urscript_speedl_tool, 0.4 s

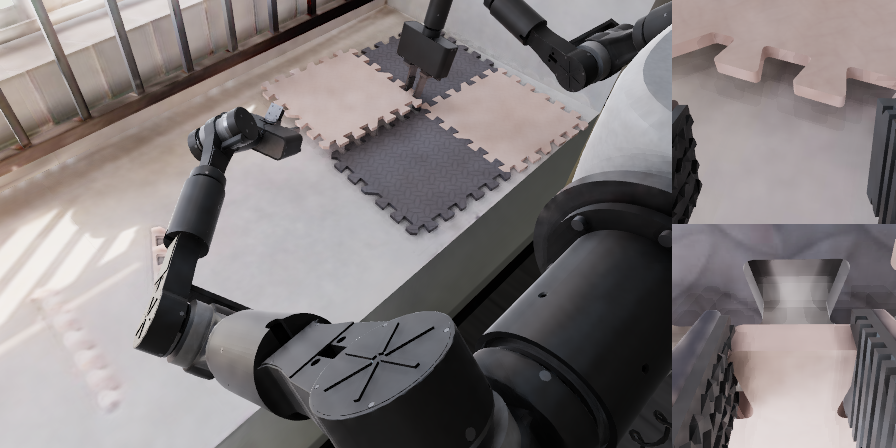R 191 788 1083, -19 97 -16, 61 -1 -79, 25. L -103 727 862, 39 52 76, 87 6 -48, 39. Camera 832, 0 77 64, 100 0 0

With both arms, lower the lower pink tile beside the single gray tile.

speedl(in_tool([0.000, 0.000, 0.000, 0.00, 0.00, 0.00]), a=5) # right
rq_move(255) # right
speedl(in_tool([-0.061, 0.101, 0.116, -0.16, -0.09, -0.04]), a=5) # left
rq_move(129) # left
